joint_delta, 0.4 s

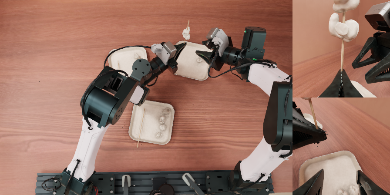R joints -4 109 59 5 -49 -41, 450 -161 112, 53 71 -46, 82 -57 6, 43. L joints -31 140 64 85 24 -4, 454 -93 128, 58 -80 15, -81 -58 1, 1. Camera 19 28 894, 31 1 -95, -2 -100 -2

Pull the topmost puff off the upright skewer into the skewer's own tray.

R520406411733418738501 L500500500500500500499
